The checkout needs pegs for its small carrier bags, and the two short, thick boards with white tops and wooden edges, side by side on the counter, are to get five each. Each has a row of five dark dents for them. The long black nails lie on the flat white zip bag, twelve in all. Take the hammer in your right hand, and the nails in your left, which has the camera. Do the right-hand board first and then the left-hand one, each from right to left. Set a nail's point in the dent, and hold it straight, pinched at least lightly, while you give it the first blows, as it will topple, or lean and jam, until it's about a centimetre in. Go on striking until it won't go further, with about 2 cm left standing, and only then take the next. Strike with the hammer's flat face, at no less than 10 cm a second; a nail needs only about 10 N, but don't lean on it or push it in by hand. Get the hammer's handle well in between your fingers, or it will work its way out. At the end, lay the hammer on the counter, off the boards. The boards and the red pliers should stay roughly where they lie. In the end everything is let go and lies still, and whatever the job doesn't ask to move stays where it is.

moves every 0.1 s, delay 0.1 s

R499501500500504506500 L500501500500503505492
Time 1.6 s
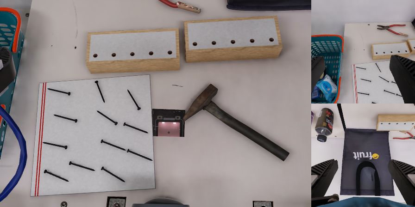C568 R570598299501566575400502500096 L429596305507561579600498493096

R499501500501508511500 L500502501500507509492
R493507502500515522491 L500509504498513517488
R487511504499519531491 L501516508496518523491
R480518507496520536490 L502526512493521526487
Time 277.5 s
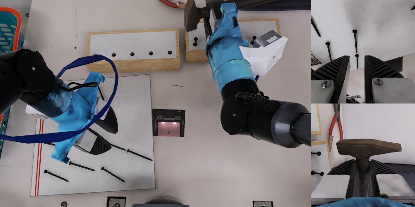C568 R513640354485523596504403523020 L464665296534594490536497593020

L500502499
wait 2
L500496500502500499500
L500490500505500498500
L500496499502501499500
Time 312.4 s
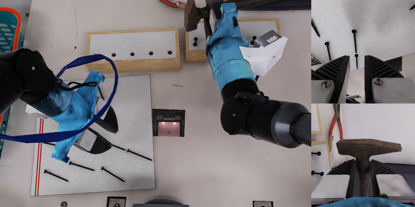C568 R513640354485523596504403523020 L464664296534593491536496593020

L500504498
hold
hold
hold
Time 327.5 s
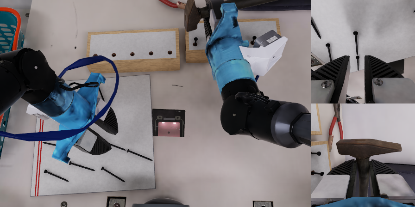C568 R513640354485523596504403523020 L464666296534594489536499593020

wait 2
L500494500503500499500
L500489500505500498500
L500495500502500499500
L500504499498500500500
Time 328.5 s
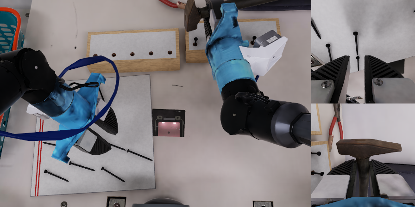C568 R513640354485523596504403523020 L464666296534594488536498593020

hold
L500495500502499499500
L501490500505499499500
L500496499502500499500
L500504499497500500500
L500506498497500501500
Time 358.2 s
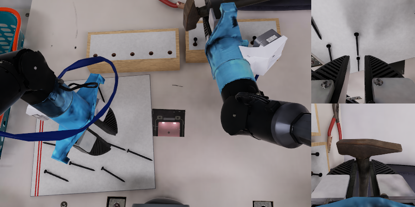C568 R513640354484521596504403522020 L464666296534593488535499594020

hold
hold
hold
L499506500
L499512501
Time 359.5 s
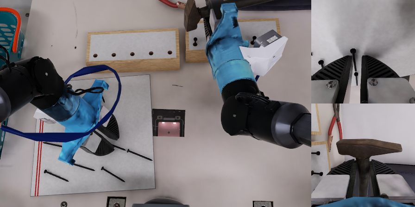C568 R513640354485522596504403523020 L463675296532594488536500593012

L500503496
L500503496
L499503496
L499503496499500501488
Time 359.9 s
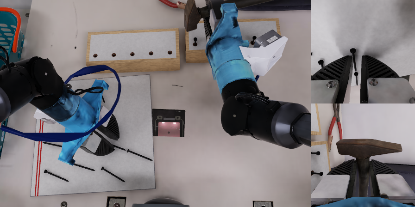C568 R513640354485522596504403523020 L463675296533594488536500593012

L499503497499500501488
L499503499
L499503500
L499503500
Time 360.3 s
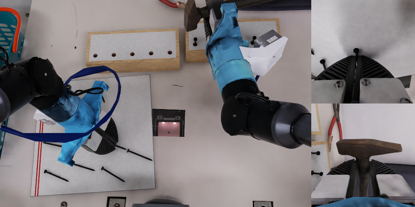C568 R513640354485522596504403523020 L463675296533593487536501593001

L499503500
L499503500
L499503500
L500493501505501500499
L500484502511502499499
L502475505522509499499
L504469509532516500499
L506468512537521501499
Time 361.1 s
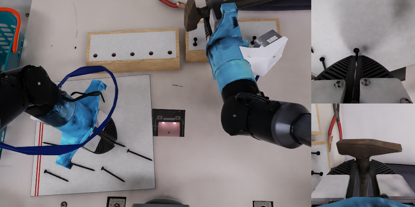C568 R513640354485522596504403523020 L464671296534594498539487591001

L507470515539524502499
L509471517539525504499
L510472518539526505499
L511473520538526506499
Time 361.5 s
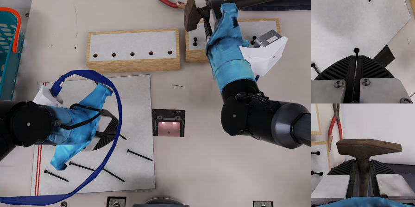C568 R513640354485522596504403523020 L466663300536589527560456566001

L512474522538526507499
L513474523539526509499
L515474524539527510499
L517474525539526512499
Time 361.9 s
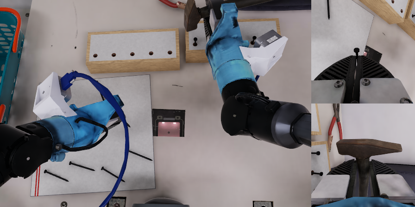C568 R513640354485522596504403523020 L469658306541577549578443525001

L518475526539526513499
L520476527538525514499
L521480528538525516499
L523484528537524517499
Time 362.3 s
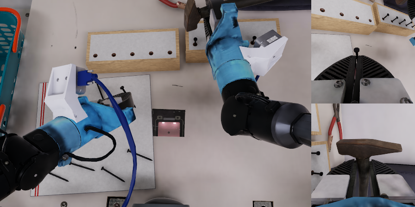C568 R513640354485522596504403523020 L474653314547560564586453480001

L525485528536524518499
L524489529534522517499
L524492529531521515499
L521497524522515511499
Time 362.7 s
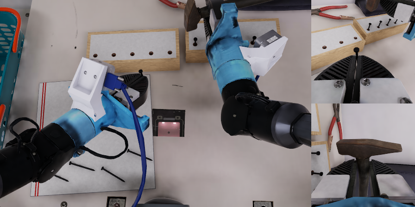C568 R513640354485522596504403523020 L481653323555546569582484446001

L518499519514511507499
L512494514508505502499
L507490510505502500499
L505489506504501499499
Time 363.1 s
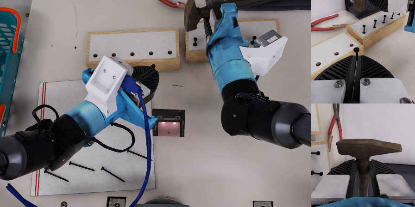C568 R513640354485522596504403523020 L485656327559543568576498435001

L504489505504501499499
L504489505503501498499
L504489505503501498499
L504491504503501498499
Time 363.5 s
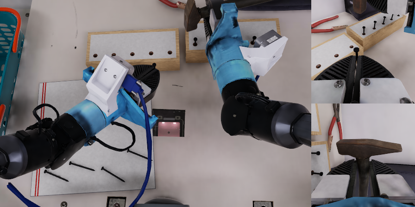C568 R513640354485522596504403523020 L486655328560542569576499435001

L503493502
L501496501
hold
hold
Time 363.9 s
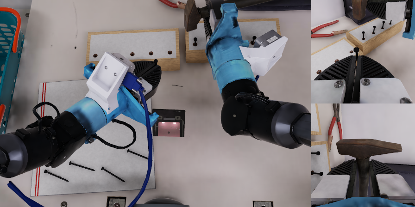C568 R513640354485522596504403523020 L487653329561540569575500434001

hold
R499497500 L502500507
R499494500500499500490 L505500514
R496488500501498501490 L509502525
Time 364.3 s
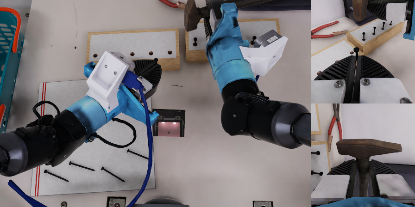C568 R513640354485522596504403523020 L487653330561539569575500434001

R492484499501496501490 L512505532
R485483497501495501490 L512508531
R477481495502495501490 L511509526
R470484494503495500490 L507510517
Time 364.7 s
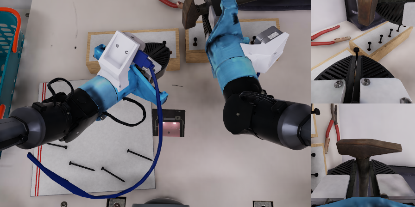C568 R511636353482521596504403522020 L491654340561539569575500434001

R466488492502495501490 L504510510
R471492493501496501490 L501507504500500501499
R478497496 L500506502
R487500499 L500503501
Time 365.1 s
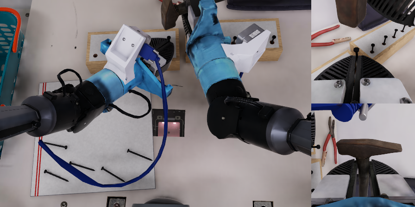C568 R501632350476519595503402520020 L493656343561539569575500434001

R494501501 L500503501
R498500502 L499502501
R498499503 L499502500
R498499503 L499502500
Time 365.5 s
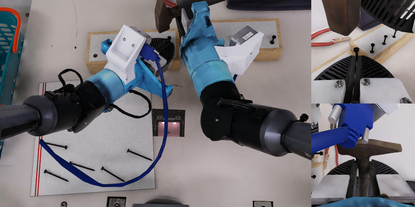C568 R499632350476520595503402521020 L493657343561539569575500434001

R498498503 L499502500
R498498502 L499502500
R499498501
hold
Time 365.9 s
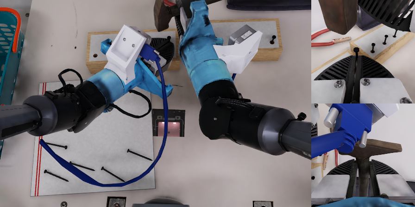C568 R499632350476519595503402520020 L493657343561539569575500434001

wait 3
L500502499
R500501500 L499503499
L499504499
L499505499
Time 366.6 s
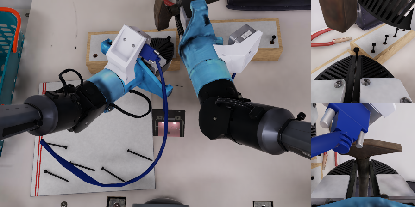C568 R499632350476519595503402520020 L493657343561539569575500434001

L499505499
L499504499
R507544495494501497490 L499503499
R515589489488502494490 L499502499
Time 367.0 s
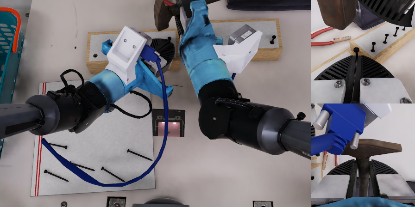C568 R499633350477519595503402520020 L493658343561539569575500434001

R506537494495500498490 L499502499
R494467501503498502490 L499502499
R491455502505497500490 L500497501
R494464502505498501490 L500497501
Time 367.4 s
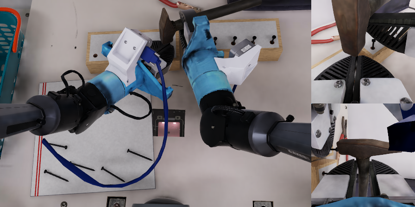C568 R500640350477522595502403523020 L493659343561540569575500434001

R506529495496500498490 L499500501
R515589488486501494490 L499502501
R506540494493500497490
R494468501502498502490 L500502500
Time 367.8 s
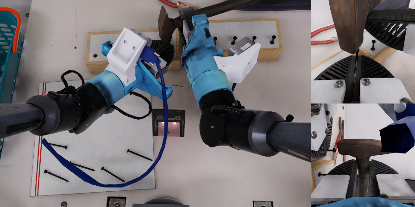C568 R501643349478522595502403523020 L493659343561540569575500434001

R492455503505497499490 L500497501
R495464503504499501490
R507529496496501498490 L500500501
R517589489486502494490 L500502501
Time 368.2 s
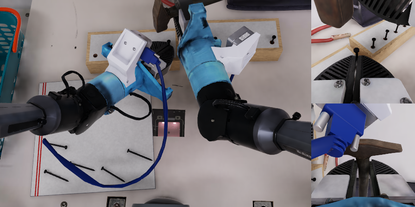C568 R498634351476518595503402519020 L493660343561540569575500434001

R508541494492501497490 L500502501
R495469501502498502490 L500502501
R492454503505497500490 L501497502
R495464503505498501490 L501498502
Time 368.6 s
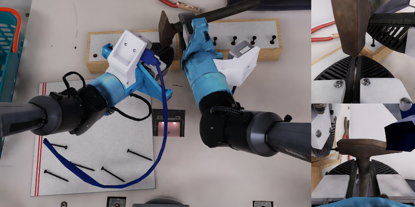C568 R500641350477523595502403524020 L493661343561541568575500434001

R507530496496501498490 L501500502
R517590489486502494490 L501502501
R508540495493501497490 L501502501
R496468502502499502490
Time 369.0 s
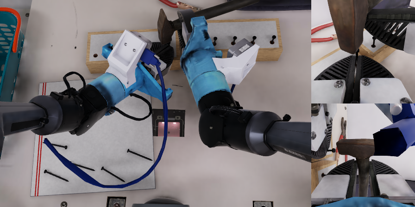C568 R500645350478523595502403524020 L493661343561540569575500434001

R493454503505498500490 L501498501
R496464503504499501490 L501498501
R500485501 L501498501
R501501499 L501498501
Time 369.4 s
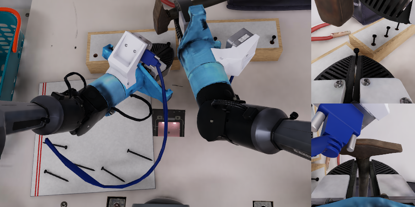C568 R498635351476519595502402520020 L493662343560540569575500434001

R501503498 L501498501
R500503498
R500502499
hold
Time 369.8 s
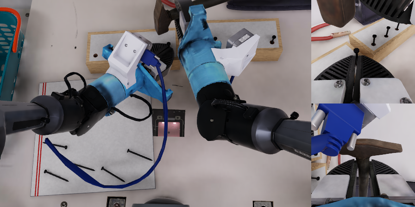C568 R499636351477520595502402521020 L493662343560540569575500434001

hold
hold
hold
hold
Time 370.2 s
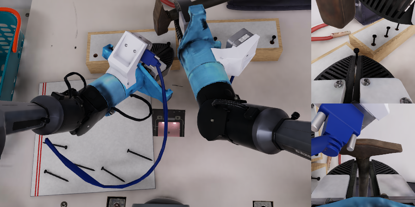C568 R498636350476520595502402522020 L493662343560540569575500434001

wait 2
L500499500500499500519
L500499500500499500519
L500501499500500500513
L499505497
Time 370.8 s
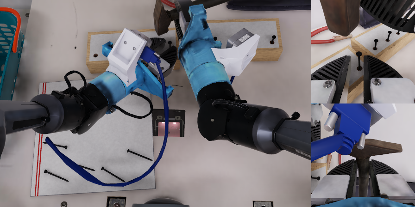C568 R499636350476521595502402522020 L493660344560538570576500435018

L499505496
L499506496
L499506496
R500499500 L489502488498500502505
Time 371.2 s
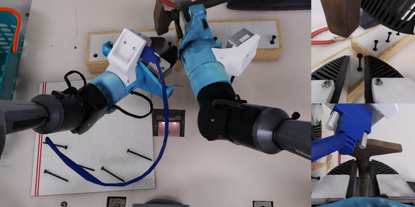C568 R499636350476521595502402522020 L493660344560538570576500435019

R500498500 L479498479497501501505
L466485472498500500507
L456475470499499499500
R507541495495501498490 L464477477
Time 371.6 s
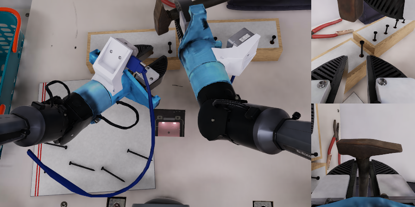C568 R499635350476520595502402521020 L485657338560540569575500434027

R513582490489502495490 L475484484500500500500
R505535497495501498490 L487494492
R493470504504499502490 L494499496
R490452506507498501490 L496501498
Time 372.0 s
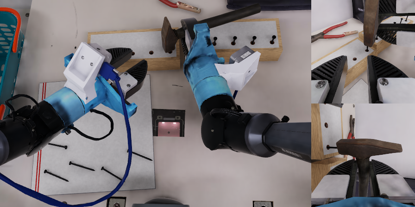C568 R501648349478527594500404528020 L478652333561538569575501433028

R492462506506499502490 L497501499
R503525498497501499490 L497500500
R512582491488502495490 L497500500
R505538496494501498490 L498500500
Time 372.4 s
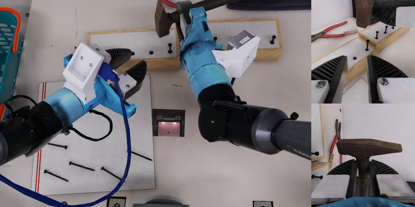C568 R500641350477523595501403524020 L477652333561539569575501434028

R494471504504499502490
R491452506508498502490
R493462506507499502490
R497483503503500501490
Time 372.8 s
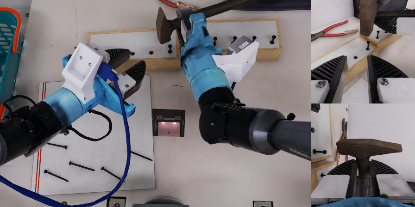C568 R499640350476523594501403524020 L477652333561539569575500434028

R499498501
hold
hold
R499499501
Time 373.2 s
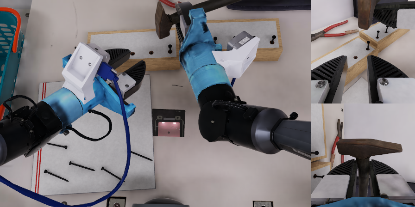C568 R499638350476522595501403523020 L477652333561539569575500434028

R499499501
hold
hold
hold
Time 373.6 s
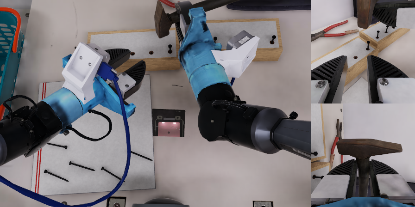C568 R499638350476522595501403523020 L477652333561539569575500434028

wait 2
R500501501 L499499499502501506500
R500502502500501500490 L498498499504502512500
R500502501 L492496494507503522500
L489494490510505529500
R507542495495502498490 L480495483510506534500
